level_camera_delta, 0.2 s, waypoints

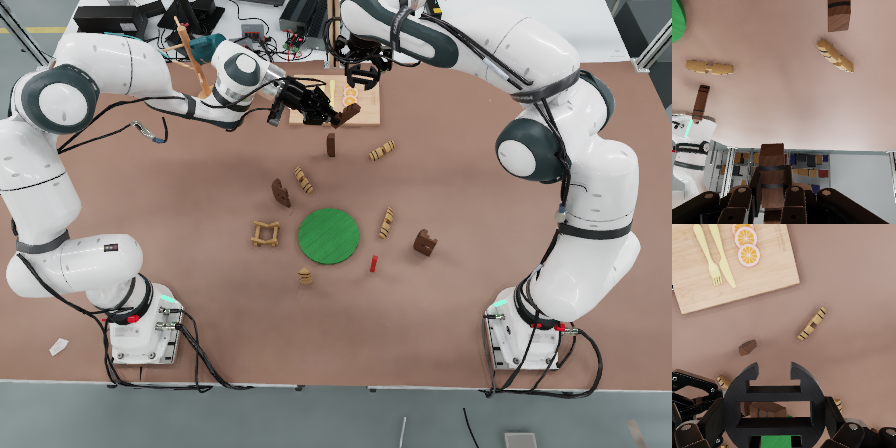R 62 757 811, 0 100 0, 97 0 -26, 83. L -10 873 772, 85 48 -20, 19 8 98, 21. Camera 1123, -1 90 44, 100 1 0

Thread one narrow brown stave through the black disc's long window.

R500500500500500500460 L512485528497501468479
